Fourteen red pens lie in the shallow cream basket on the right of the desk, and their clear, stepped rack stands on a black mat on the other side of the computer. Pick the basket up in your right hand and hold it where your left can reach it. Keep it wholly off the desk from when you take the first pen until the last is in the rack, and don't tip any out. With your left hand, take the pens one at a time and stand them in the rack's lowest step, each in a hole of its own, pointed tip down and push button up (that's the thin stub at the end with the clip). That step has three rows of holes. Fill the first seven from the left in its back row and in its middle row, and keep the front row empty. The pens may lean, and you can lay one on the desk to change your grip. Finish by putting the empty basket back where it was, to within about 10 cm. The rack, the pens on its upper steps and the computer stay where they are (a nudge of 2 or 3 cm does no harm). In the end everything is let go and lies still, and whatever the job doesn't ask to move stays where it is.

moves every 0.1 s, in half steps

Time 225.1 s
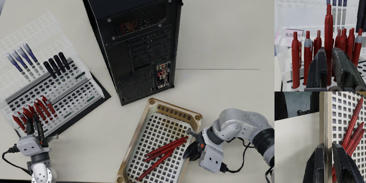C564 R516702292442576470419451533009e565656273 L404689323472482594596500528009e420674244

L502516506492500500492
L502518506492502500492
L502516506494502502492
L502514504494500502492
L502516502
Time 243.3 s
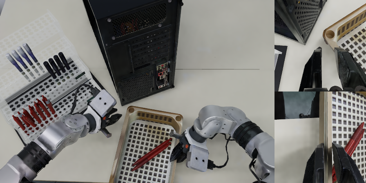C564 R507702290449576461414452518009e558658279 L471690323555571544565497424018e422646267

L571498448442536529500e564500594
L563508446440530534500e582494595
L553512449440524538500
L542518457446514543500
L538532458447508545500
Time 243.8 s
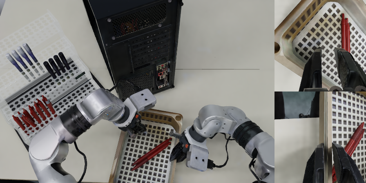C564 R507702290448576461414452519009e558658279 L488692310538592494549474417018e441643286

L528536464456500543500
L523528475468496538500
L507516490483496523500e559480509
L498504502497496512500e526480500
L494498504
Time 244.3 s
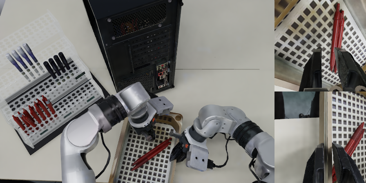C564 R507702290448576461414452519009e558658279 L491698306520595476555469422018e458641291

hold
L504494504
L504494504
L504496504
L504496500
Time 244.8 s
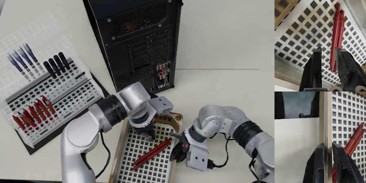C564 R507702290448576461414452518009e558658279 L491697306519595477555470422018e458641291

hold
hold
hold
L507518486494506508494
L514536473491510517494
L512540473491510517500
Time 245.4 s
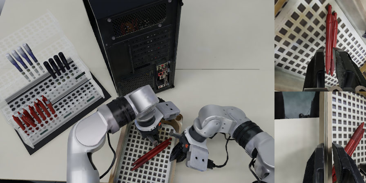C564 R507702290448576461414452518009e558658279 L495700303514595473552470420012e462641291

L501534482493504514500
L494528492497500510500e516500499
L494526494498500506500e510498499
L496520494
L498516496
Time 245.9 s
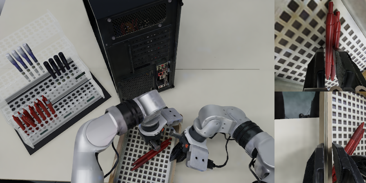C564 R507702290448576461414452518009e558658279 L495705301509596472552471420012e466642291

L494512500
L490510505
L487508511
L483508517e508488498
L481506523e510486497
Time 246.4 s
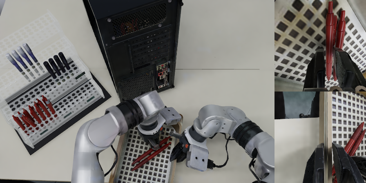C564 R507702290449576461414452519009e558658279 L493705302509595471552471420012e466642291

L481506523
L487496513
L487486511504498506500
L499466510508498508505
L508454508509498510505
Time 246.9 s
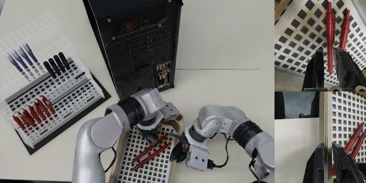C564 R507702290449576461414452518009e558658279 L493701305507596474553474419015e467638290

L508466504506498506500
L502486502
L494500502
L494502502
L494502504
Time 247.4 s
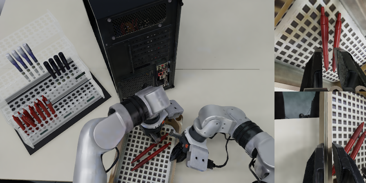C564 R507702290449576461414452518009e558658279 L494698305506597475553476419016e469636290

L494502502
L496502502
L496502502
L496502502
hold
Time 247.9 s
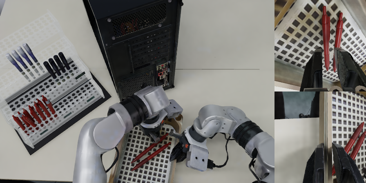C564 R507702290449576461414452518009e558658279 L494698305506597475554476419016e469636290

hold
hold
L498506498498496498500
L496510494496492498500
L496514494496490498500
L500516492496490496500
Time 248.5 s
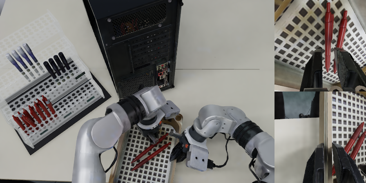C564 R507702290449576461414452518009e558658279 L492701305507596474557475422016e468638290

L502518492498494496500
L502518492
L505522490
L509528489
L512524491
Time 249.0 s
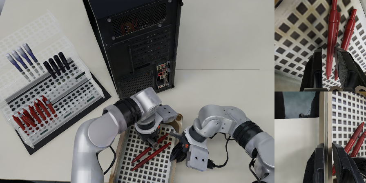C564 R507702290449577461414452519009e558658279 L492706303509596473559473424017e466641291

L510516491
R498496500 L506510492
R496494500 L504508494
R496494500 L504508494498500500483
R496494500 L504506494498500500483
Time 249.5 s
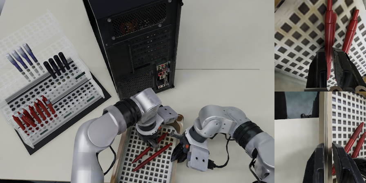C564 R507703290450577461414453519009e558658279 L492707303509596474559474424009e465642291

R496494500 L504506492498500498492
R496496500 L504506492498502498492
R496496502 L506506492498502498492
R496496502 L506498494
R496496502 L504490494
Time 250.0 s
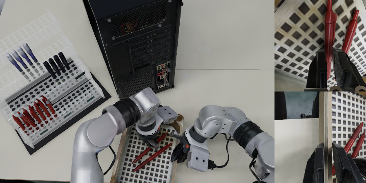C564 R507702290449577461414453518009e558658279 L492707303509596474560474424009e465642291

R498496502 L504472496
L506458498
R504504500 L504448500
R512516497498498492493 L498442502
R514516495497498490493 L496460502
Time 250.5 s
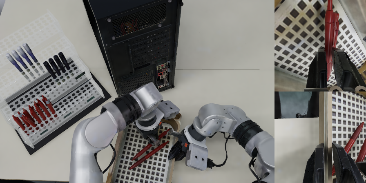C564 R506700291447575461416449518009e558657279 L493697303510596473559472424009e466636290

R510514495498500494493 L498482500
R508508498 L498496500
R504506498
hold
hold
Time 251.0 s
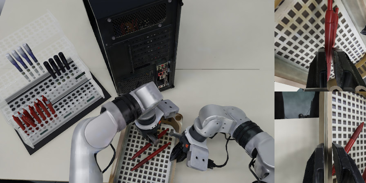C564 R507702290448576461415451518009e558658279 L493696303510596473559472424009e465635290

hold
hold
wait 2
L506480508507502488492
L511460515514506473492
L516434525525510456492
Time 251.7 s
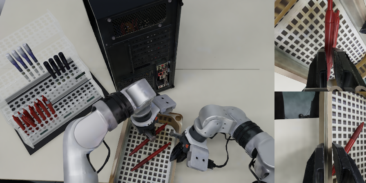C564 R507702290448576461415451518009e558658279 L492691306518596480557473422009e460633289

L520420529533514448492
L510414541545514447492
L509416548553514449492
L491430557559504450492
L483444557559498452492
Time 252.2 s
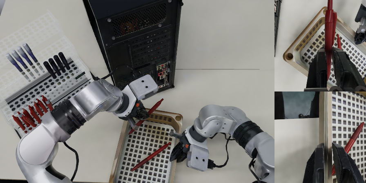C564 R507702290448576461415451518009e558658279 L489675317552585511546483413009e438630280

L471464548558488457492
L470468540558480459492
L465476520556470459492
L466474508554464459492e439538411
L463476492548460459492
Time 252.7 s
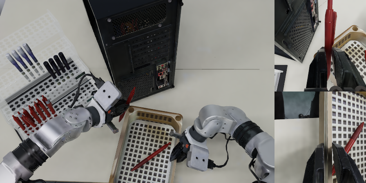C564 R507702290448576461415451518009e558658279 L476674323563556554566500424009e420638262

L459472486546456459492
L437466490544448463492
L421482485536444466492
L395490484530438472492
L379496481527434474492
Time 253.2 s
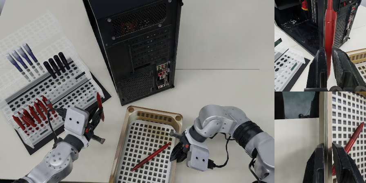C564 R507702290448576461415451518009e558658279 L456672321538525589592499461009e417637247

L360498476523432483492
L350504471519430487492
L342506463516428495492
L337510456514428499492
L339512455510434501492
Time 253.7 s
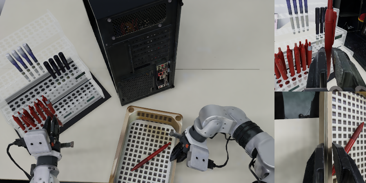C564 R507702290448576461415451518009e558658279 L423673314488510599599496512009e417637245

L341516457508438504492
L365522488504452502492
L387526513500466502492
L431520514498482502492
L458512500498488502492
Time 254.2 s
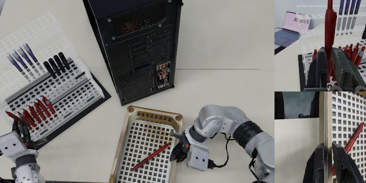C564 R507702290448576461415451518009e558658279 L401676315463506593593497537009e416641248

L484508495
L490506493
L492506492
L494506492
L494504494
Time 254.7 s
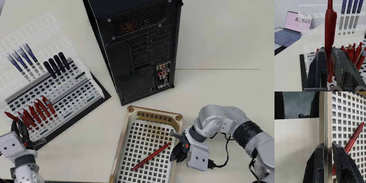C564 R507702290448576461415451518009e558658279 L400677314462506592592497538009e416641248

L496502496
hold
hold
hold
L496504502
L492506506498498500492
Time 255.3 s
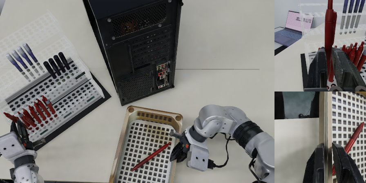C564 R507702290448576461415451518009e558658279 L399677314461507592592497539009e416641249

L488508509
L492512508
L494514508
L494516506
L494514504
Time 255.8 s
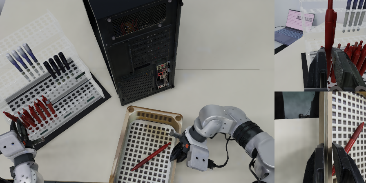C564 R507702290448576461415451518009e558658279 L398680315461507592592497540009e416643250

L496516500
L498516500
L500516500
L498514500
L498516500
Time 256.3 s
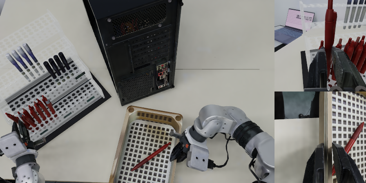C564 R507702290448576461415451518009e558658279 L397683316461507592592497539009e416646252

L498518500
L498516500
L498518502
L498516500
L498514500498498502492
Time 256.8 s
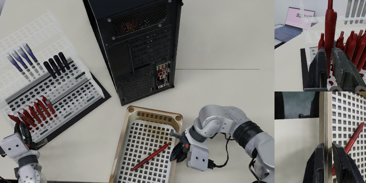C564 R507702290448576461415451518009e558658279 L397686316461507592592497540009e416649254

L500516502496500502492
L502516504494500502492
L502518504492500502492
L502520504490500503492e498506492
L502520504490502505492e498506492
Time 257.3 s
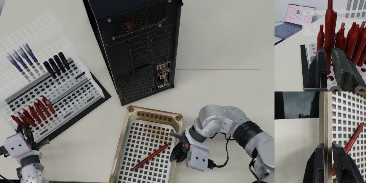C564 R507702290448576461415451518009e558658279 L398690316460511591592499540009e416650254

L502512508494502504492
L499512510492500504492
L500514506492500502492
L502516504492500502492
L502518504492502502492
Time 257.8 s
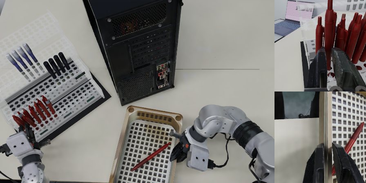C564 R507702290448576461415451518009e558658279 L398693317460515590592502540009e416651254

L502516504492502502492
L500516504494502502492
L500518502
L500514502
L498508500
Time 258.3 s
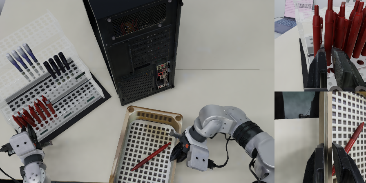C564 R507702290448576461415451518009e558658279 L398696318460517590592504539009e416653255

hold
hold
hold
R502500502500504500493 L500502500498500500514
R502498502500508500493 L500502500498500500509
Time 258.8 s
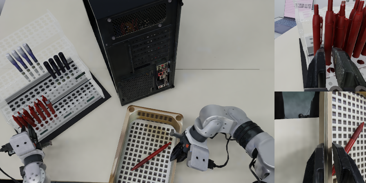C564 R507702290448576461415451520009e558658278 L398696318461517590592505539014e416653255

R504500504500514500493 L527500484496508502506
R504498504500516500493 L552496469492516502500
R504498506500520500493 L590498493484538505500
R502498508502522500493 L611506521476552507500
R502498508502524500493 L621514541473564510500
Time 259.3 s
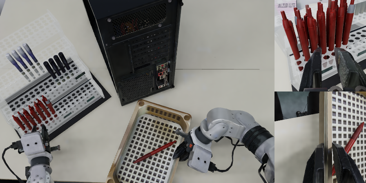C564 R509702292443576470418452532009e563656275 L411695318479524595598511519018e416648253

R502498508502522500493 L623518543469568512500
R500498508500522502493 L619514539467568512500
R500498508500520502493 L616510535467566514500
R500498508500516502493 L616506525463562516500
R500498506502514500493 L617500521461562516500
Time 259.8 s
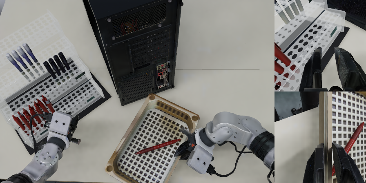C564 R510702293439576479425452545009e566655272 L436696326522547586593518467018e417643255

R498498504502508500493 L617492507455558519500
L612490497453554523500
L611486483450550527500
L603484476450546529500
L596480466448540531500e545494585
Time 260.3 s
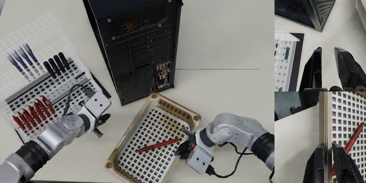C564 R510702294438576481426452546009e567655271 L462694325539578549567513427018e423640267

L590482459446534535500e566490594
L594480456448528533500
L595480452448524531500
L599504440442514527500
L600518436439506524500
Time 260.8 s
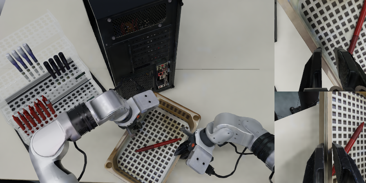C564 R510702294438576481426452546009e567655271 L485694313524597503547491412018e444638286

L585524441447498515500
L568520456459492510500
L537506478478494503500
L518498495494496500500
L502490506
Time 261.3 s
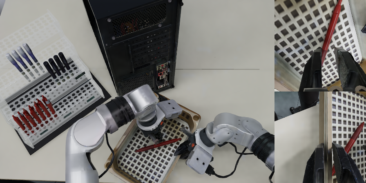C564 R510702294438576481426452546009e567655271 L496699305518596480550473418018e461640291

L504490504e504484498
L506490500e506484498
L506492502
L504496502
L504496502
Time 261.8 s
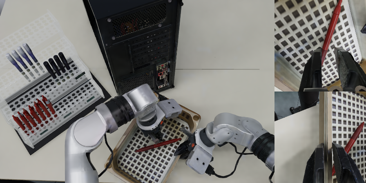C564 R510702294438576481426452546009e567655271 L496698305519596480550474418018e461639291

L504496502
L502496500
hold
hold
hold
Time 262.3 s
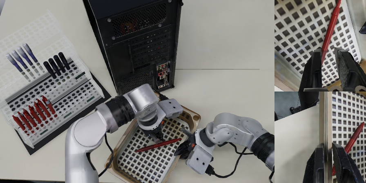C564 R510702294438576481426452546009e567655271 L497697305519596481550474417018e461639291

hold
L504512500
L508524498504500500500
L512538493
L515542489
L514536491
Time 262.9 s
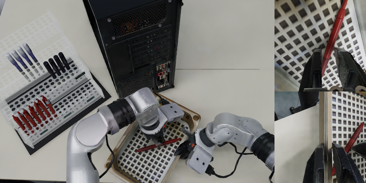C564 R510702294438576481426452546009e567655271 L498704305518597483550476417018e461642291

L514528491
L510520495
L508516496
L504514496
R496496500 L504512496
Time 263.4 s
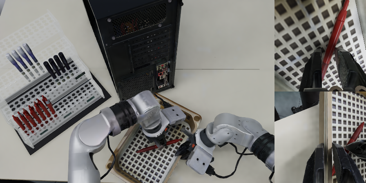C564 R510703294440577481425453547009e567655271 L499707304519597483550476417018e462644292

R496494500 L504510494500500500482
R496494500 L504508494500500500482
R496494500 L504506492498500498490
R496494500 L502506492496500498490
R496496500 L502508492496500498490
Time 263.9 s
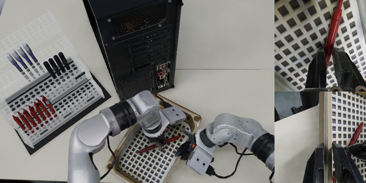C564 R510703293439577480425453546009e567655271 L499707305519597485550477417010e461644292

R496496502 L500498496
R496496502 L500490496
R498496502 L498474496
L500460498
R504504500 L500446496
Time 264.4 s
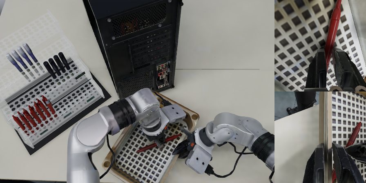C564 R508700294436574482427448545009e567655271 L499702305518597484550477417010e461642291

R510512497498500492493 L498440498
R510514497496500492493 L498458498
R508512498 L498482498
R506508498 L498494502
R504504500 L500496502
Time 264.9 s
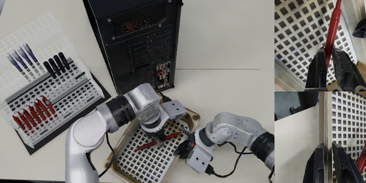C564 R509701294438576480426451546009e567655271 L499696304519597483550475417010e461638291

L500496502
L500496502
L500498504
hold
hold
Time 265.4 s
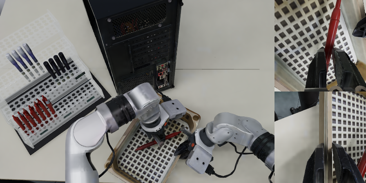C564 R509702294438576480426452546009e567655271 L499696304519597483550475417010e461638291

hold
hold
L489504513500494500491
L477506525500486498491
L468520534502482498491
L464532534502480500491
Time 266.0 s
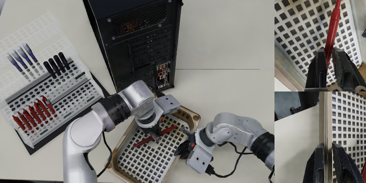C564 R510702294438576480426452546009e567655271 L495697308521597485556475421010e459639291

L473538526500484500491
L481536519500488500491
L489532511500494500491
L494528504
L494520502
